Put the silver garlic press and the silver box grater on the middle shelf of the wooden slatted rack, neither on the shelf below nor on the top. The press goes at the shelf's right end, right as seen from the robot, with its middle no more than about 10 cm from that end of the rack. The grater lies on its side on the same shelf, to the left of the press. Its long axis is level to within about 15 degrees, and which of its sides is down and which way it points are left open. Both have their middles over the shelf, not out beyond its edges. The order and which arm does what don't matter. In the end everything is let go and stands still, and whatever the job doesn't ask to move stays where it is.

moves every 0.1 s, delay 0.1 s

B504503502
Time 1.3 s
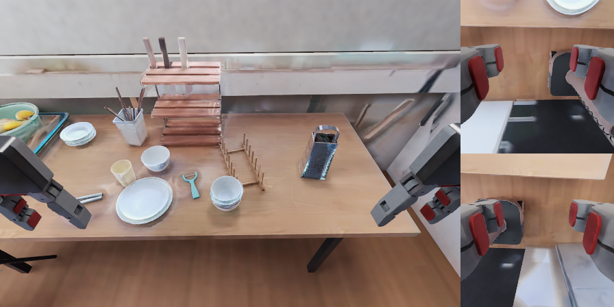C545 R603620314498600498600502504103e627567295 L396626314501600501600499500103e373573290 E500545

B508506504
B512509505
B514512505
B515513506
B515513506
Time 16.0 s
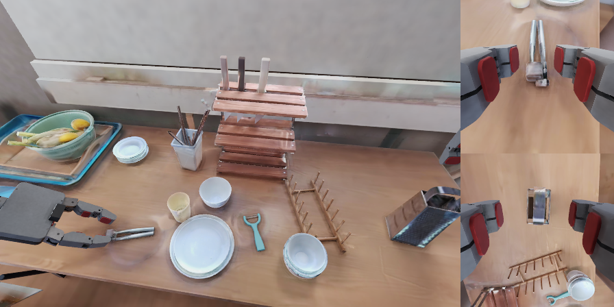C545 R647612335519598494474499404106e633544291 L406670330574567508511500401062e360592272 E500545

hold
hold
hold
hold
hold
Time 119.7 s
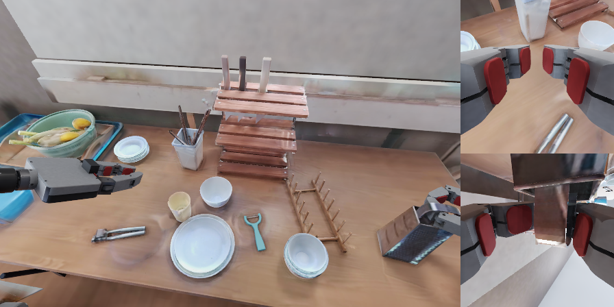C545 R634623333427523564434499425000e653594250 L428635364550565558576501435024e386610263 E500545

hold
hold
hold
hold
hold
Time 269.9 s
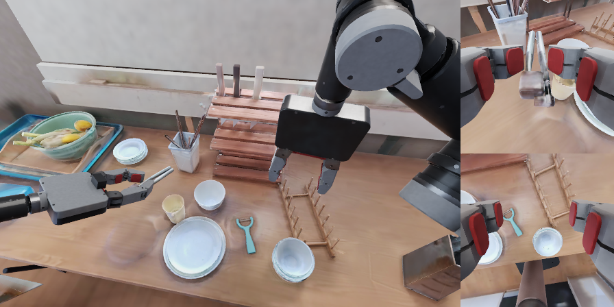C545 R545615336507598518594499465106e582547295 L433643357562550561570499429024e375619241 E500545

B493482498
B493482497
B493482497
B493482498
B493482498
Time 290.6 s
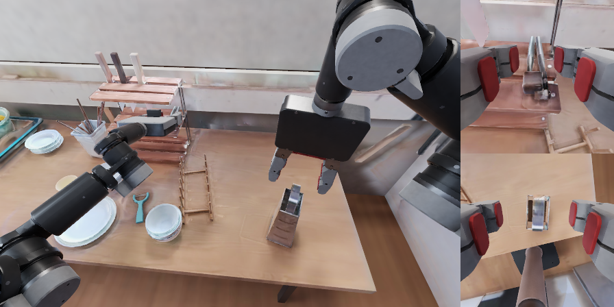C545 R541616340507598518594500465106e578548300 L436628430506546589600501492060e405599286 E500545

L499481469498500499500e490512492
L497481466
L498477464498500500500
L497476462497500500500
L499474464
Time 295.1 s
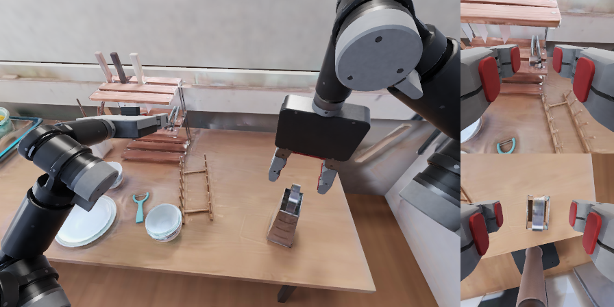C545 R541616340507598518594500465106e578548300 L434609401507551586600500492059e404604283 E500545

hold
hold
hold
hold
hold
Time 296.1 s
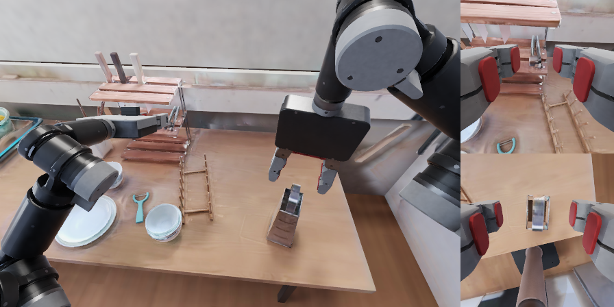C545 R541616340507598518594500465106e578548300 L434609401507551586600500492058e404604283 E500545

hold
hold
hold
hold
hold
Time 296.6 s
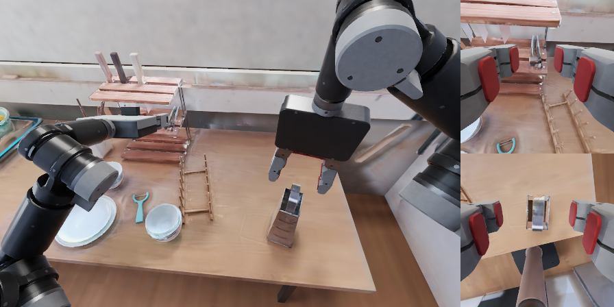C545 R541616340507598518594500465106e578548300 L434609401507551586600500492057e404604283 E500545

hold
hold
hold
hold
hold
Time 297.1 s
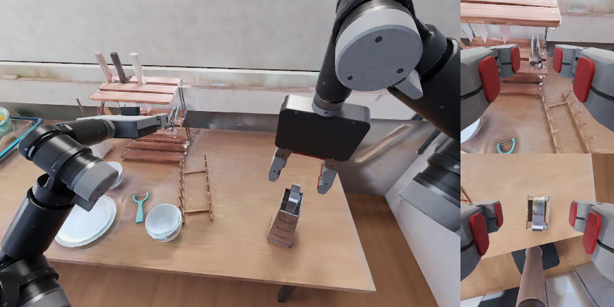C545 R541616340507598518594500465106e578548300 L434609401507551586600500492060e404604283 E500545

hold
hold
hold
hold
hold
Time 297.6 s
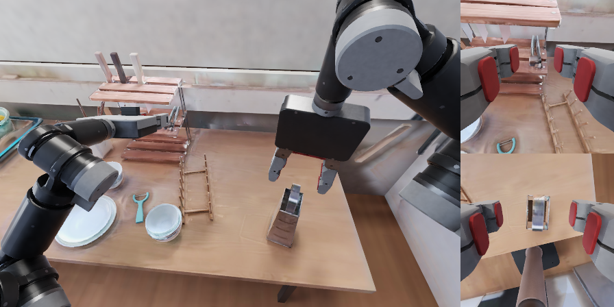C545 R541616340507598518594500465106e578548300 L434609401507551586600500492057e404604283 E500545

hold
hold
hold
hold
hold
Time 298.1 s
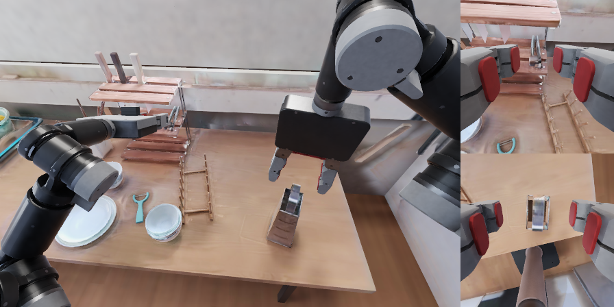C545 R541616340507598518594500465106e578548300 L434609401507551586600500492060e404604283 E500545

hold
hold
hold
hold
hold
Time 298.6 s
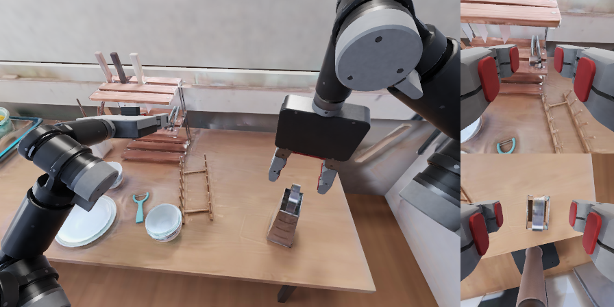C545 R541616340507598518594500465106e578548300 L434609401507551586600500492057e404604283 E500545

hold
hold
hold
hold
hold
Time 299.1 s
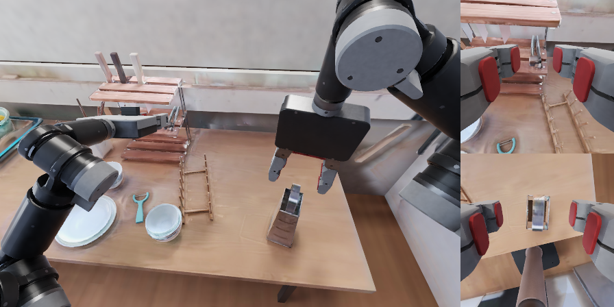C545 R541616340507598518594500465106e578548300 L434609401507551586600500492060e404604283 E500545

hold
hold
hold
hold
hold
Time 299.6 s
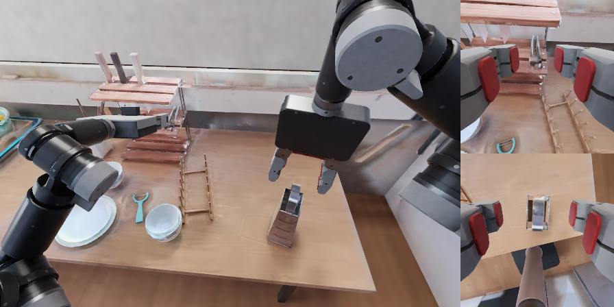C545 R541616340507598518594500465106e578548300 L434609401507551586600500492057e404604283 E500545

hold
hold
hold
hold
hold
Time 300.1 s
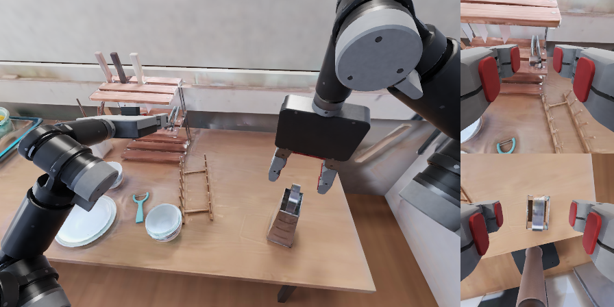C545 R541616340507598518594500465106e578548300 L434609401507551586600500492060e404604283 E500545

hold
R500506498
R500511496
R500514495
R499514495500501499500
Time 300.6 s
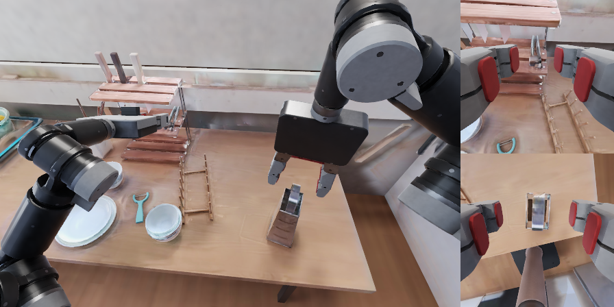C545 R541620339507598518594500465106e579551301 L434609401507551586600500492057e404604283 E500545

R500513495
R500513495
R500508498e497514500
R500508500e496514499
R498512498
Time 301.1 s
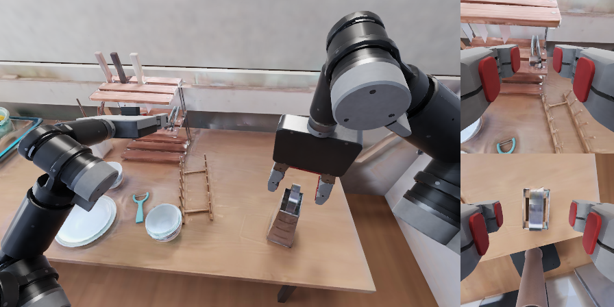C545 R541625338508598518593499464106e579558301 L434609401507551586600500492060e404604283 E500545

R499514499
R500514500
R501514500
R500514500
R500510500e497515498
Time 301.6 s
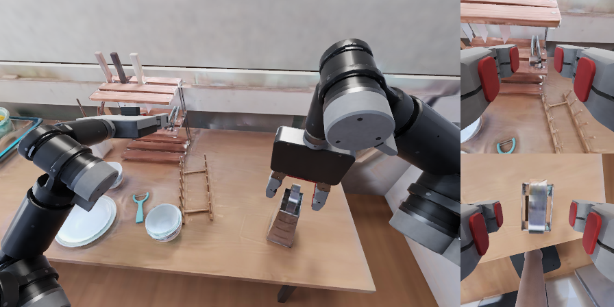C545 R541633338508598518593499464106e579564301 L434609401507551586600500492057e404604283 E500545

R500510499e496516497
R499513498
R500515499
R500514500
R500513500
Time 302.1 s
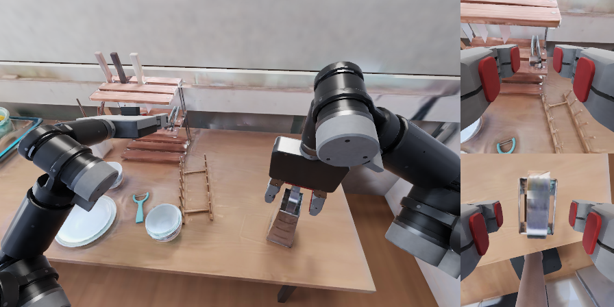C545 R541639337508598518593499464106e579571300 L434609401507551586600500492060e404604283 E500545

R500512500e497516496
R501511500e496516495
R499510498
R500509499
R500508500
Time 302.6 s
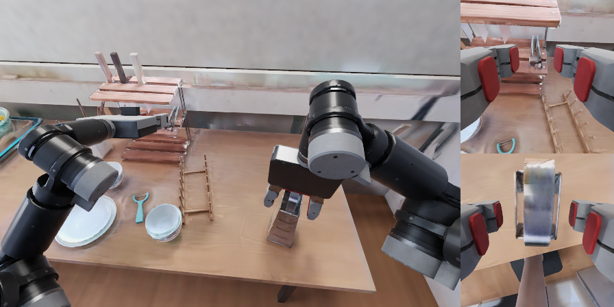C545 R541645337508598518593499464106e578576298 L434609401507551586600500492056e404604283 E500545

R500507500
R500506500e496510496
R500505500e495511495
R499506498
R500505499
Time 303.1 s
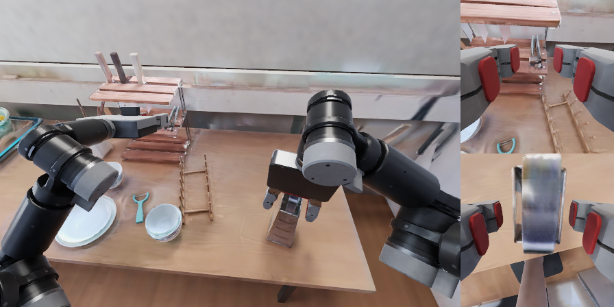C545 R541648337508598518593499464106e577580297 L434609401507551586600500492060e404604283 E500545

R500504500
R500503500
R500503500
R500503500
R500503500e496507496
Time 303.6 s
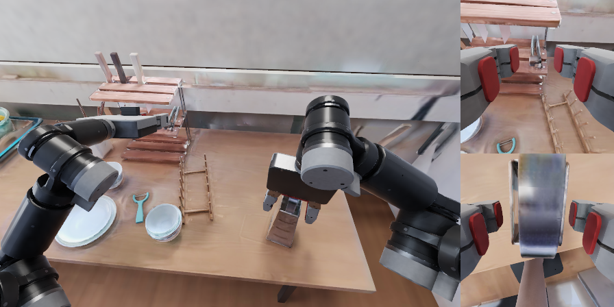C545 R541650337508598518593499464106e577581296 L434609401507551586600500492057e404604283 E500545

R500502500e495507496
R499502499
R499502500
R500503500
R500502499
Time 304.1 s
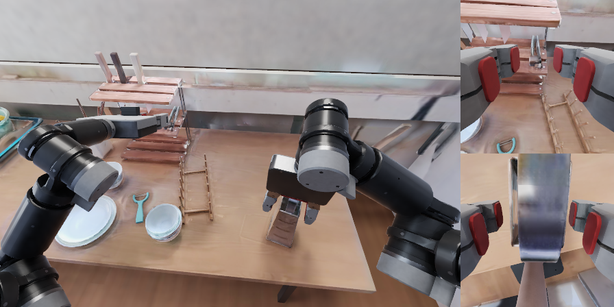C545 R540651337508598518593499464106e577583295 L434609401507551586600500492060e404604283 E500545

R500502500
R500502500
R500502500
R500503500
R501502500
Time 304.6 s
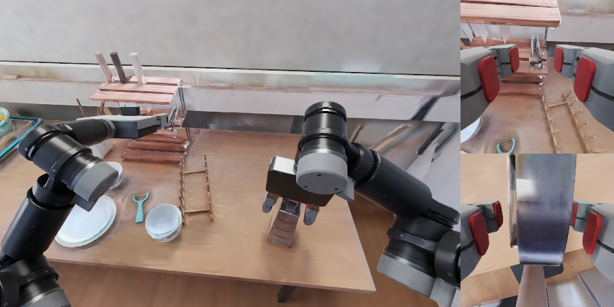C545 R540652337508598518593499464106e577584295 L434609401507551586600500492057e404604283 E500545

Re497505497
Re497504497
R498500499
hold
hold
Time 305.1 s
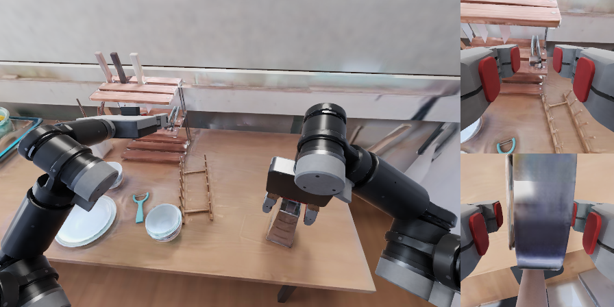C545 R540653337508598518593499464106e576585294 L434609401507551586600500492060e404604283 E500545

hold
hold
hold
hold
hold
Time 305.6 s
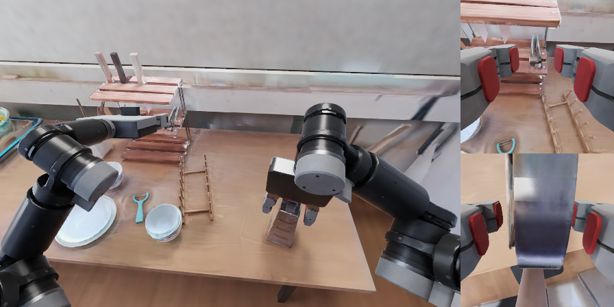C545 R540653337508598518593499464106e576585294 L434609401507551586600500492058e404604283 E500545

hold
hold
hold
hold
hold
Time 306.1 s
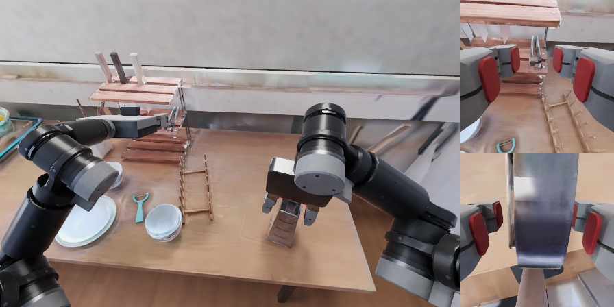C545 R540653337508598518593499464106e576585294 L434609401507551586600500492059e404604283 E500545

hold
hold
hold
hold
hold
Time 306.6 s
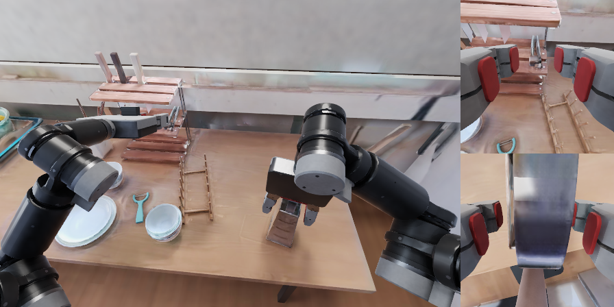C545 R540653337508598518593499464106e576585294 L434609401507551586600500492058e404604283 E500545

hold
hold
hold
hold
hold
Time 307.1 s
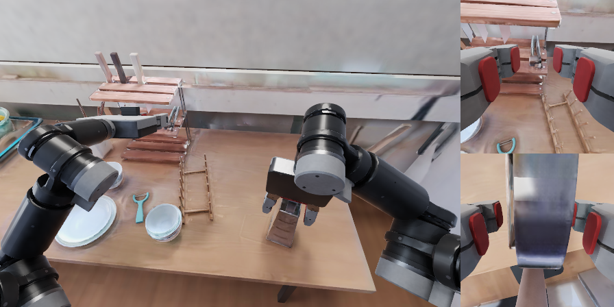C545 R540653337508598518593499464106e576585294 L434609401507551586600500492059e404604283 E500545

hold
hold
hold
hold
hold
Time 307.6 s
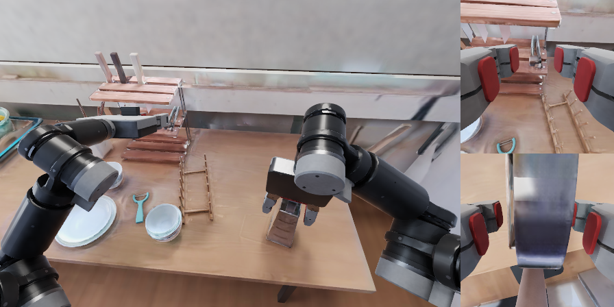C545 R540653337508598518593499464106e576585294 L434609401507551586600500492059e404604283 E500545

hold
hold
hold
hold
hold
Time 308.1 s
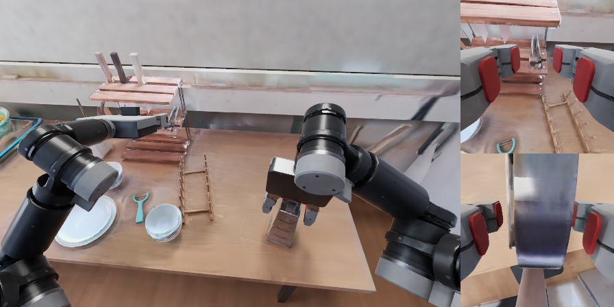C545 R540653337508598518593499464106e576585294 L434609401507551586600500492059e404604283 E500545

hold
hold
hold
hold
hold
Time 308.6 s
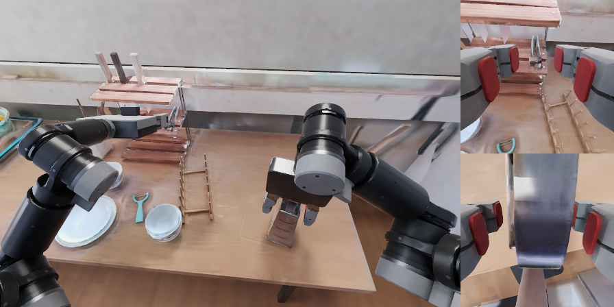C545 R540653337508598518593499464106e576585294 L434609401507551586600500492059e404604283 E500545

hold
hold
hold
hold
hold
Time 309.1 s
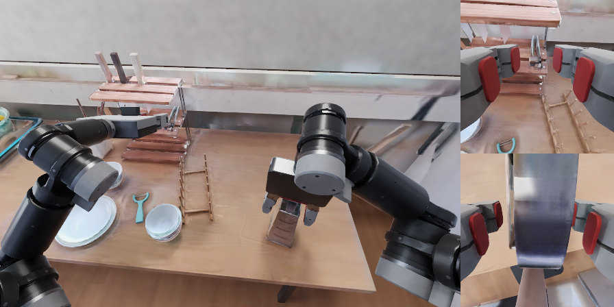C545 R540653337508598518593499464106e576585294 L434609401507551586600500492059e404604283 E500545

hold
hold
hold
hold
hold
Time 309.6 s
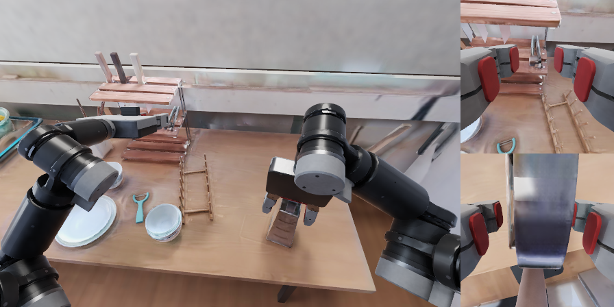C545 R540653337508598518593499464106e576585294 L434609401507551586600500492060e404604283 E500545

hold
hold
hold
hold
hold
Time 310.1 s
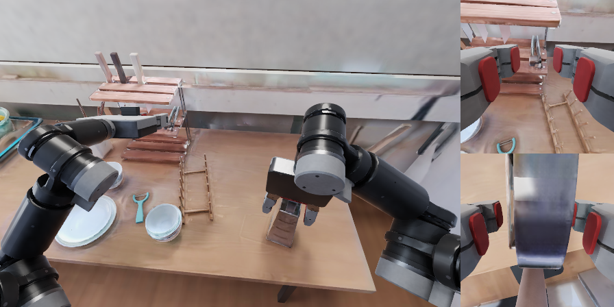C545 R540653337508598518593499464106e576585294 L434609401507551586600500492058e404604283 E500545

hold
hold
hold
hold
hold
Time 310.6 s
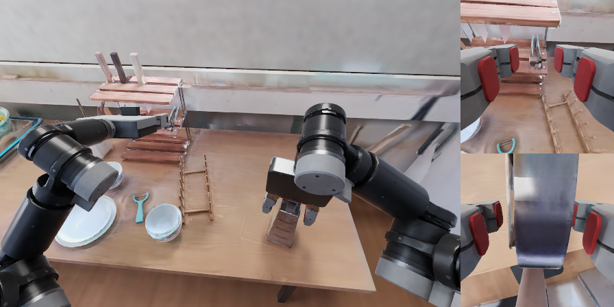C545 R540653337508598518593499464106e576585294 L434609401507551586600500492059e404604283 E500545

hold
hold
hold
hold
hold
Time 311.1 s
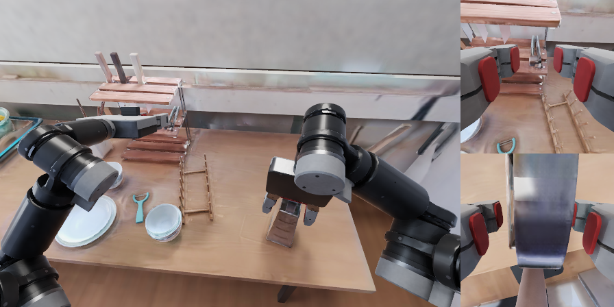C545 R540653337508598518593499464106e576585294 L434609401507551586600500492057e404604283 E500545

hold
hold
hold
hold
hold
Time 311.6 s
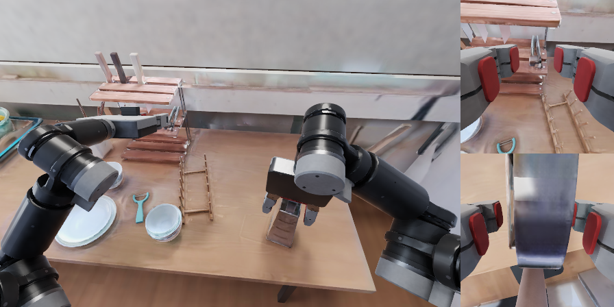C545 R540653337508598518593499464106e576585294 L434609401507551586600500492060e404604283 E500545

hold
hold
hold
hold
hold
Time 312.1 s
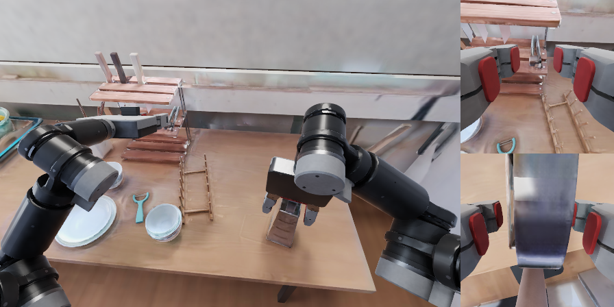C545 R540653337508598518593499464106e576585294 L434609401507551586600500492057e404604283 E500545

hold
hold
hold
hold
hold
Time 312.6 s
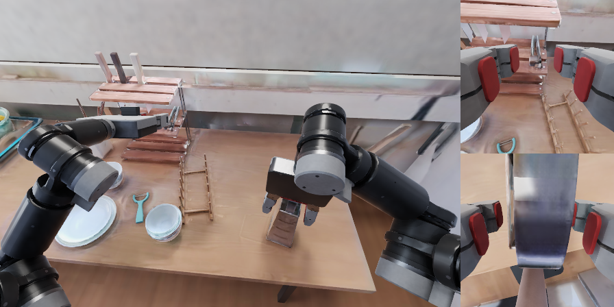C545 R540653337508598518593499464106e576585294 L434609401507551586600500492060e404604283 E500545

R500500500500501500460
R500500500500501500460
R500500500500500500460
R500500500500500500460
R500500500500500500460
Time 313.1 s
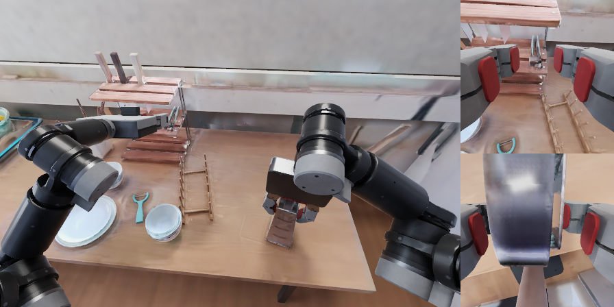C545 R540653337508598518593499464043e576585294 L434609401507551586600500492057e404604283 E500545

R500500500500500500466
R500500500500500500465
R500500500500500500465
hold
hold
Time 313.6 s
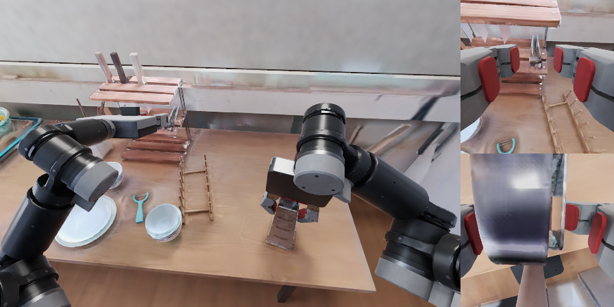C545 R540653337508598518593499464044e576585294 L434609401507551586600500492060e404604283 E500545

hold
hold
hold
hold
hold
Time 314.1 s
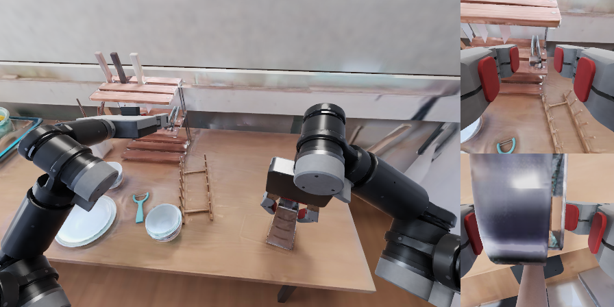C545 R540653337508598518593499464044e576585294 L434609401507551586600500492057e404604283 E500545

hold
hold
hold
hold
hold
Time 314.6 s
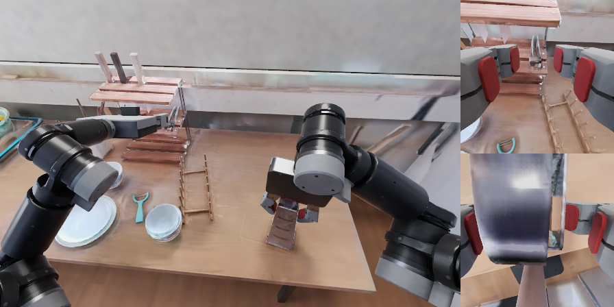C545 R540653337508598518593499464044e576585294 L434609401507551586600500492060e404604283 E500545

hold
hold
hold
hold
hold
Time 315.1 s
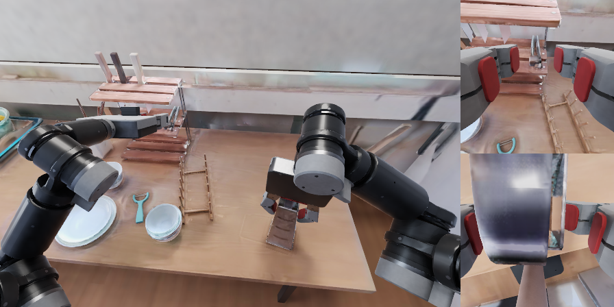C545 R540653337508598518593499464044e576585294 L434609401507551586600500492056e404604283 E500545

hold
hold
hold
hold
hold
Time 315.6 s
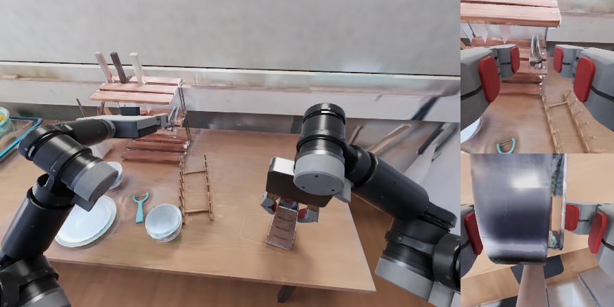C545 R540653337508598518593499464044e576585294 L434609401507551586600500492060e404604283 E500545

hold
hold
hold
hold
hold
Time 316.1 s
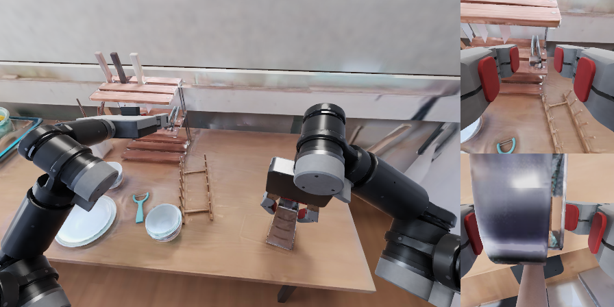C545 R540653337508598518593499464044e576585294 L434609401507551586600500492057e404604283 E500545

hold
hold
hold
hold
hold
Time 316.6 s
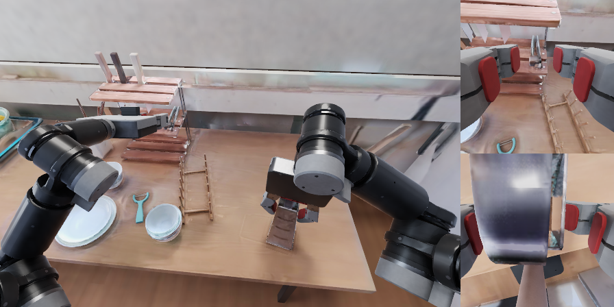C545 R540653337508598518593499464044e576585294 L434609401507551586600500492060e404604283 E500545

hold
hold
hold
hold
hold
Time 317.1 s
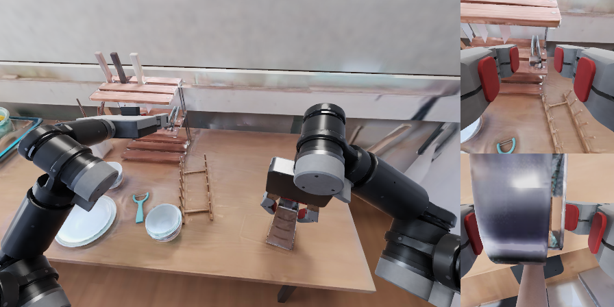C545 R540653337508598518593499464044e576585294 L434609401507551586600500492058e404604283 E500545

hold
hold
hold
hold
hold
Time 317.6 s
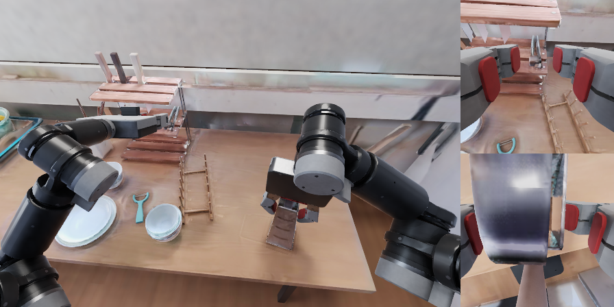C545 R540653337508598518593499464044e576585294 L434609401507551586600500492060e404604283 E500545

hold
hold
R500495500
R500491500
R500488500
